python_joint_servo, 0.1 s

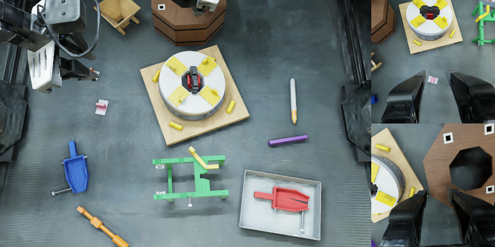R joints -33 20 -7 10 63 -28, 236 -30 134, 1 27 -96, 99 -10 -2, 33. L joints 7 -32 41 1 45 -3, 45 169 204, 9 -57 -82, -99 -15 0, 32. Camera -247 -8 722, 33 1 -94, 0 -100 0
right.servo_j([-0.569, 0.341, -0.124, 0.168, 1.106, -0.494])
right.gripper.move(0.033)
left.servo_j([0.129, -0.553, 0.723, 0.025, 0.778, -0.045])
left.gripper.move(0.032)

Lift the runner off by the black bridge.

right.servo_j([-0.496, 0.259, -0.059, 0.138, 1.078, -0.243])
right.gripper.move(0.032)
left.servo_j([0.137, -0.542, 0.722, 0.019, 0.776, -0.039])
